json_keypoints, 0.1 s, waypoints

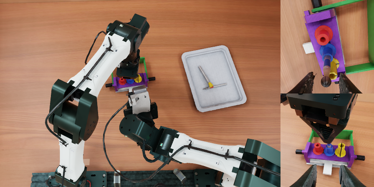R 267 44 147, 89 22 -40, 23 -97 -1, 24. L 365 65 112, 0 0 -100, 99 -13 0, 27. Camera 17 19 892, 33 1 -95, -2 -100 -2
{"right": {"points": [160.6, 17.9, 195.1, 262.1, 65.9, 147.2, 272.5, 22.8, 146.6]}, "left": {"points": [365.8, 64.4, 231.6, 388.7, 61.8, 111.5, 342.0, 67.9, 111.7]}}

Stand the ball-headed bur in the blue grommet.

{"right": {"points": [161.1, 18.2, 196.0, 262.7, 65.4, 147.9, 272.8, 23.6, 147.5]}, "left": {"points": [367.4, 64.7, 233.7, 390.5, 61.4, 113.6, 343.3, 67.4, 113.7]}}
